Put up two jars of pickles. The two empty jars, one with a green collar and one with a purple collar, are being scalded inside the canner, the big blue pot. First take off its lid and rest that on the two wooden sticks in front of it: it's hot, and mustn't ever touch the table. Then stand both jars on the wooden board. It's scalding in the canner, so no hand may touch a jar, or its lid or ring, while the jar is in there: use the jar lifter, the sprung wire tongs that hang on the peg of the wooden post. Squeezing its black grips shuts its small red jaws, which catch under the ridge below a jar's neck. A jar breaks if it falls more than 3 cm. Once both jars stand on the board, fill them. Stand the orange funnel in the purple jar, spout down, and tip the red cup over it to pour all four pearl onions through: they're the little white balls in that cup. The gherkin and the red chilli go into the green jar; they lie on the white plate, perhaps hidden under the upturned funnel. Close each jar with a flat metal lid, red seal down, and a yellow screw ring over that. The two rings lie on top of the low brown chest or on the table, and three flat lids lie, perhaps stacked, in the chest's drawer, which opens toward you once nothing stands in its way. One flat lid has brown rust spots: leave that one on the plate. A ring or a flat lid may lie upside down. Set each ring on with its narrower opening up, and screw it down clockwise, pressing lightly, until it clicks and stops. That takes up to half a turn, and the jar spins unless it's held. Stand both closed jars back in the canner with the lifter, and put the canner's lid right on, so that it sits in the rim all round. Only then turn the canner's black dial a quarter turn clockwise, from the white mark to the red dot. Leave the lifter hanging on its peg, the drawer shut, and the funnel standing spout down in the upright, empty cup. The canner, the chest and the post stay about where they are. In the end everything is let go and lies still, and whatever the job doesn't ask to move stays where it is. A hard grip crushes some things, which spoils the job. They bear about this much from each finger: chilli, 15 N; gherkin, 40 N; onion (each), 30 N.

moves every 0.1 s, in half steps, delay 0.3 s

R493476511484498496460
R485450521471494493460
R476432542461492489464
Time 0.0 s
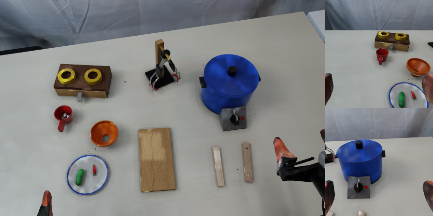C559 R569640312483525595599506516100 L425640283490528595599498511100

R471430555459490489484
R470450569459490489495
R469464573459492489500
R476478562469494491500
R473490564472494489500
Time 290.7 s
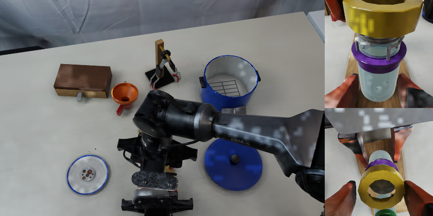C559 R491659308500600499401500514050 L490679306497535594600500503042

R496502501 L498504498
R496502501 L498506498
L498506498
L498506498
L500506498
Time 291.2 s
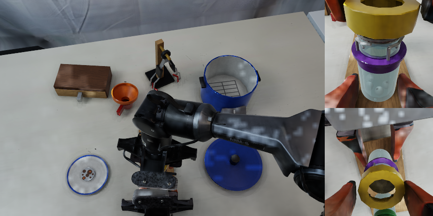C559 R491660308500600500401500514050 L490679306497535594600500503042

L500506498
L498504498
L498506498
L498506498
R500504498 L500506498
R500508500 L500506500
R500510500 L498506500
R502512498 L498506498
R505514497 L500504498
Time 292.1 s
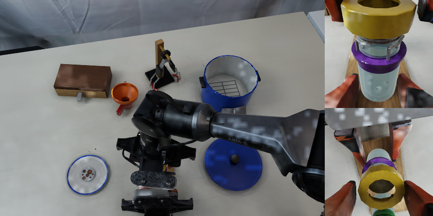C559 R490660309499600500401499514050 L490679306497535594600500503042

R505516497 L500506498
R507514497 L500506498
R507514497 L498506500
R507514497 L498506498
R507514497 L498506498
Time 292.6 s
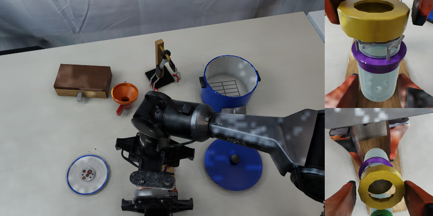C559 R489661309498600500401498514050 L490679306497535594600500503042

R507514497 L498506498
R505512497 L500504498
R505512497 L498504500
R507512497 L498506498
R507512497 L498506498
R507512497 L498506500
R507506495 L498506498
R507500495 L498506498
R507496495 L498506498
R509492496 L498504498
R510494494 L498506498
R507494495 L498506500
R507494495 L498506500
R507494495 L498506498
R507494495 L498506498
R507494495 L500506498
R507494495 L498504498
R505494497 L498506498
R504494499 L498506498
R502494498 L498506500
R500496500 L498504498
L498506498
L498506498
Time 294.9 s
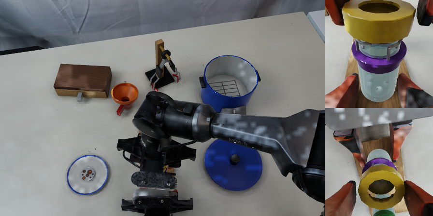C559 R490661309499600500401499514050 L490679306497535594600501503042

L500506498
R500500500 L498506500
R500502498 L498506500
R500506498 L498506498
R500508498 L498506498
R500510500 L498506500
R498510502 L498506498
R495512503 L498506498
R496514501 L498506498
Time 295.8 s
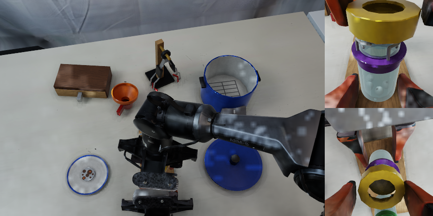C559 R491661308500600500401500514050 L490679306497535594600501503042

R498514502 L500504498
R498512502 L498504498
R498512502 L498506498
R498512502 L498504500
R498512502 L498504500
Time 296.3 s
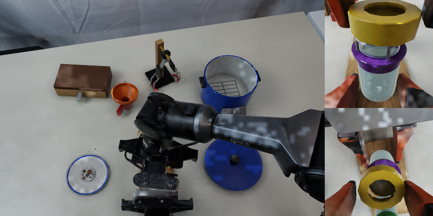C559 R491661308500600500401500514050 L490679306497535594600501503042

R498512502 L500504498
R500510500 L498504498
R500508500 L498504500
R502506500 L500504500
R502506500 L500504498
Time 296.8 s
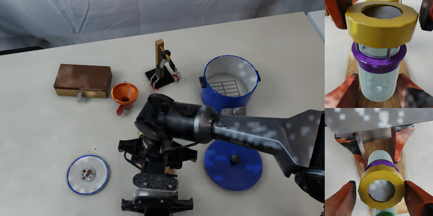C559 R491661308499600500401499514050 L490679306497535594600501503042

R502506500 L498506498
R502506498498510498490 L500504498
R502506498498516498490 L498504500
R500506498496522499490 L498504500
R500506498496526499490 L498504498
R500504498498526500490 L498504498
R500504500498528500490 L500504500
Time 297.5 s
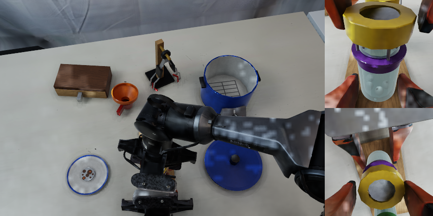C559 R491661308498600500402498519050 L490679306497535594600501503042

R500504500498518500490 L500504500
R500504498498510500490 L498504498
R500504498 L498504498
R500504498 L500504500
R502504498 L500504500
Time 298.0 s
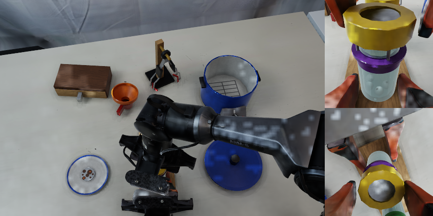C559 R491662308498600500406498533050 L490679306497535594600501503042

R502504498 L498504498
R502504498 L498504498
R500504498 L500504500
R502504498 L500504500
R502504498 L498504498
R502500498 L500504498
R502496498 L500504500
R502494498498496500490 L498504500
R500490498498490500490 L498504498
R500488500498482500490 L500504498
R500484500498476500490 L500504498
R500482498498472500490 L498504498
R502480498500472500490 L498504498
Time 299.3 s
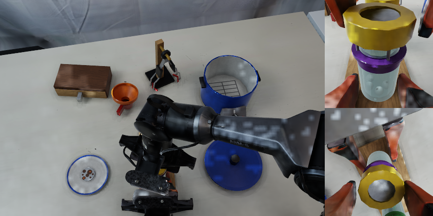C559 R491662308498600500405498531050 L490679306497535594600501503042

R502480498500480500490 L498504500
R500482498500490500490 L500504498
R500482498 L500504500
R498482498 L498504500
R498482498 L498504498
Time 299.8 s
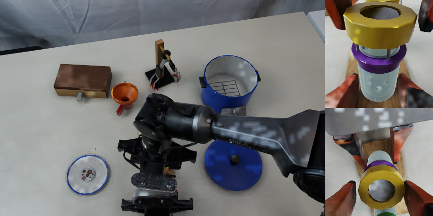C559 R491661308499600500401499516050 L490679306497535594600501503042

R498482498 L500504498
R496484499 L500504500
R496486501 L498504498
R496488501 L498506498
R498490502 L500504500
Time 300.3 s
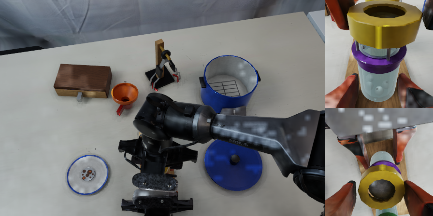C559 R491661308501600499401501515050 L490679306497535594600501503042

R498494502 L500504500
L498504498
L498504498
L498504500
R514484509500506500490 L500504500498500500525
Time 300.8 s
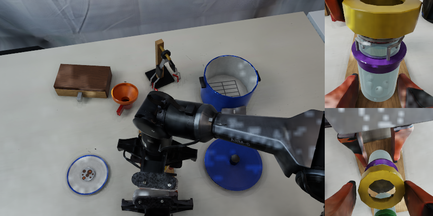C559 R491659308500600500401500514050 L490679306497535594600501503042

R528470521500512500490 L500504498498500500525
R549478536498520500490 L500500500500500500516
R566492544498526500490 L502490502
R574508545498530498490 L502490502
R576514544498530498490 L502490502
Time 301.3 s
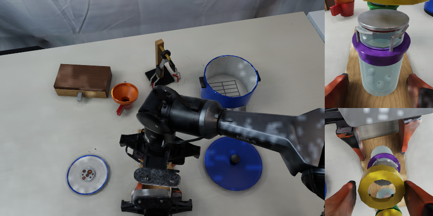C559 R493656310499600500402499517050 L490681306497538593600501503064

R573514547498532500490 L502490502
R569514548500530502490 L502490502
R569514550500530502490 L502486480
R569514548500530502490 L501480457
R568514546500530502490 L501476443
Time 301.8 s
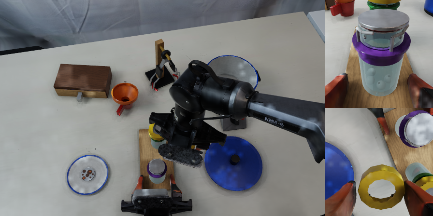C559 R510656321501600499407501538050 L490681306497538593600501503065

R569512546500530502490 L495454448
R569512548500530502490 L492436455
R567512548500530502490 L490424463
R569514546500530500490 L490428473496502499500
R571514547500530500490 L490436481489508495500
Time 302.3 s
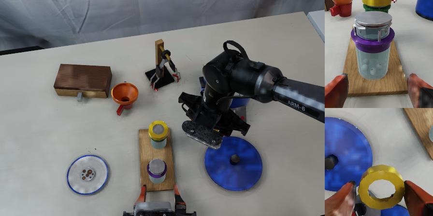C559 R524657330500600499416501555050 L492677298499537593600499501065

R569514546500528500490 L492444488485514493500
R546514531500518500490 L497466495478520489495
R524514514500508500490 L500482502471526485495
R505514503 L503492507467532482500
R502514500 L505496505466534480500
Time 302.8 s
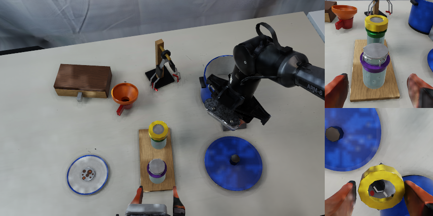C559 R538657340499600500429500571050 L491663294504540591600496497064

R502514500 L506496508465536482500
R502514498 L508494508465536484500
R502512498 L506492508465538490500
R502510498 L506490508466540494500
R500506500 L505490505470542506500
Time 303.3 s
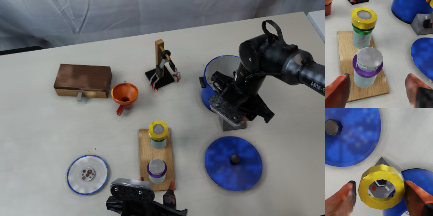C559 R540658341499600500430499572050 L491660297530558576595479479061

L509486506475544513500
L509484506479544520500
L506486508482542525500
L503490505486542527500
L501496504487540532500
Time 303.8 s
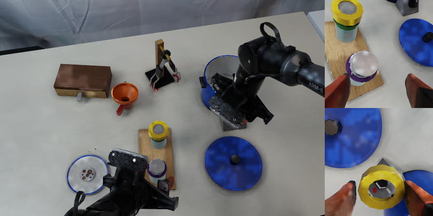C559 R540659341499600500431500572050 L492659300544571555589475462061

L499504504486538534500
L497508503486538534500
L495510505486536534500
L495512505486536534500
L495512505486538534500
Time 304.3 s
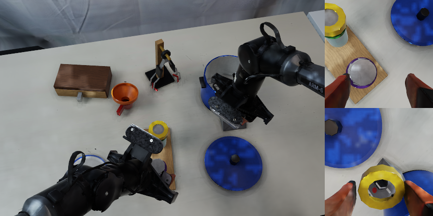C559 R540659341499600500431500572050 L493657303541583537579487440061

L495510505486538534500
L493510503486538534500
L493508503486536534500
L493510503486536536500
L493508503486538536500
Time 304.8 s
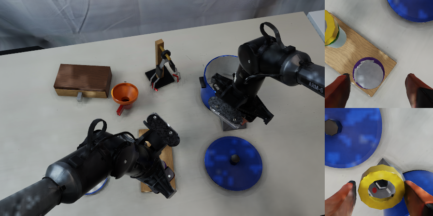C559 R540659341499600500431500572050 L493659305528594521563498423061

L493508503486538536500
L494508501486538534500
L495506497490526524500
L495504493493514515500
L496500491494506507500
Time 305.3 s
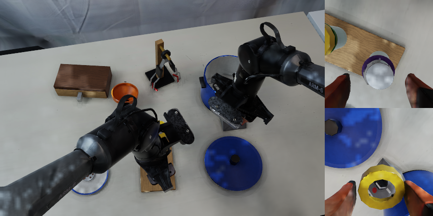C559 R540659341499600500431500572050 L493660308510599510543505410061

L498498491495504503500
L500498492
L499498494
L499500494
L501500496
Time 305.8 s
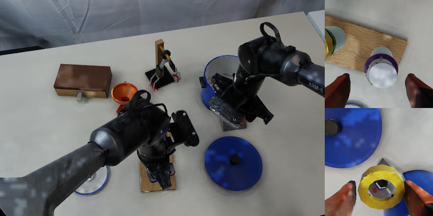C559 R540659341499600500431500572050 L492661308503600507535505406061

hold
hold
hold
hold
L500508498
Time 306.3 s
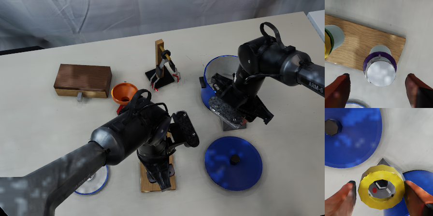C559 R540659341499600500431500572050 L492661308502600506534505406061

L500514498
L499518496500498500500
L497518495
L498520498
L500522502
L500520502
L500516502
L500510502
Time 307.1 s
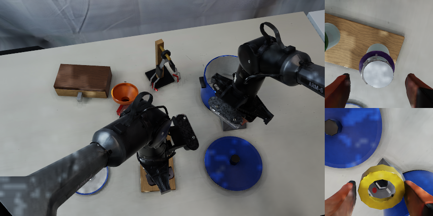C559 R540659341499600500431500572050 L492663307501600504533504406061

L500508502
L500506500
L500506500
L500504500
hold
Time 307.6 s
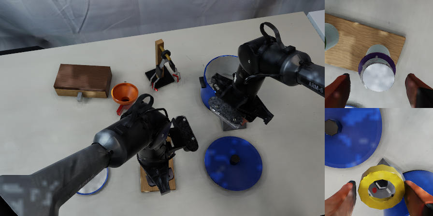C559 R540659341499600500431500572050 L492665307501600504533504406061

hold
L500500500500498498473
L500500500500498498473
L500498500500498500485
hold
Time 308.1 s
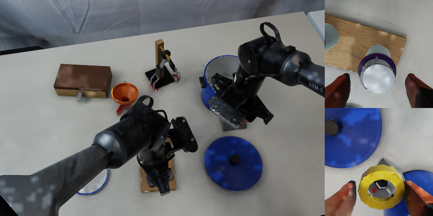C559 R540659341499600500431500572050 L492666307502600505534504406054

hold
hold
hold
hold
hold
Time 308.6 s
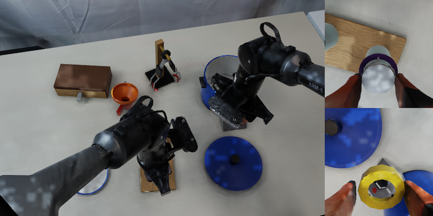C559 R540659341499600500431500572050 L492666307502600505535504406036

hold
hold
L502498502500500498517
L502498502500500498517
L502498502500500498509
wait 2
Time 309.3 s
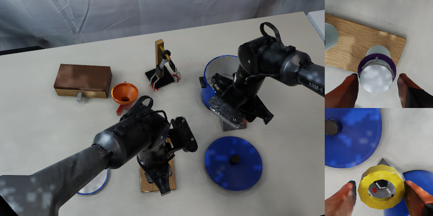C559 R540659341499600500431500572050 L492666307502600505535504406047

hold
L500492500
L500486500
L500480500
L500476500
L498480500
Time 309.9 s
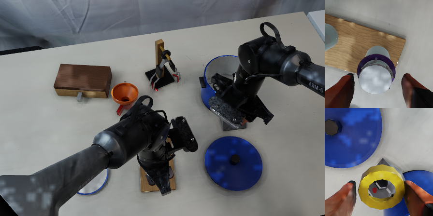C559 R540659341499600500431500572050 L492665307503600505535504406052

L498488500
L497494497
L497496497
L496496499
L496496499
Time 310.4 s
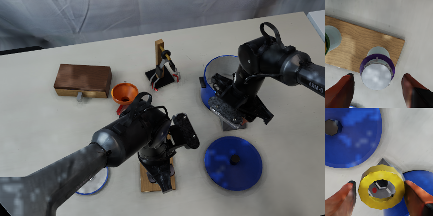C559 R540659341499600500431500572050 L493663307503600505535504406052

hold
hold
hold
hold
hold
L497486495503492495500
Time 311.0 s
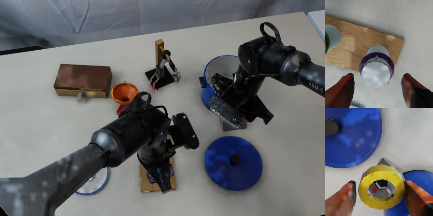C559 R540659341499600500431500572050 L492662307503600505535504406052

L494472488505484489500
L490480481506472481514
L489496475506464475514
L491510477507460471507
L492512480509458469500
L494510482509456467500
L494510482509456467500
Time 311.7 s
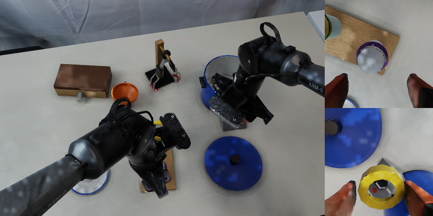C559 R540659341499600500431500572050 L490658303511599509547502412065

L494508482509456467500
L491508484511456470500
L491508484511456470500
L491508484511456468500
L493510484509458467500
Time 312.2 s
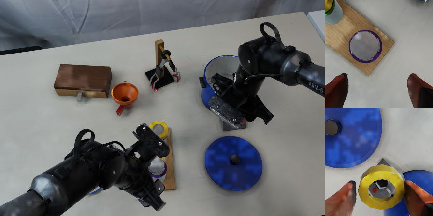C559 R540659341499600500431500572050 L487660297527594519569495428065

L497510487509458467500
L500512492511458470500
L503514497511456470500
R475496484500492500490 L506518501512460474500
R450494466500482500490 L507518506513464478500
